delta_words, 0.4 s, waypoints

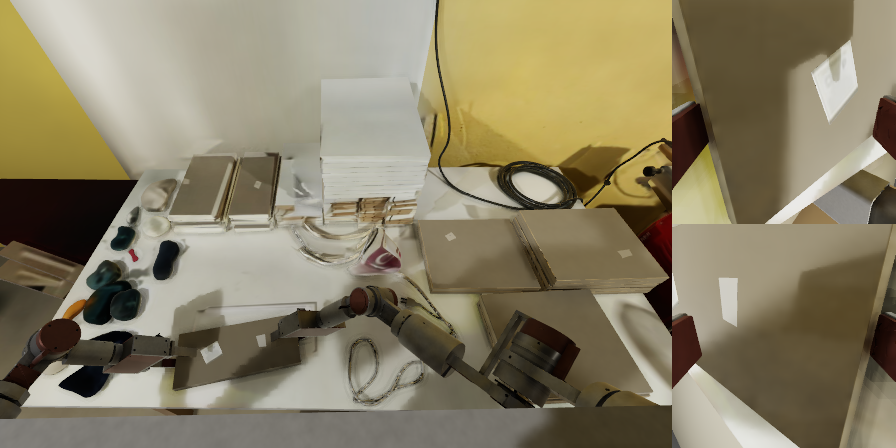R -147 889 340, -66 75 2, 73 63 27, 83. L -429 890 281, 62 77 18, 76 -64 9, 84. Base. Head 0 50. Camera 934, -1 76 65, 100 1 0

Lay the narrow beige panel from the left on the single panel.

R down 2 near 1 tipaway 0 open 1 L tipaway 0 B500500501 E500499
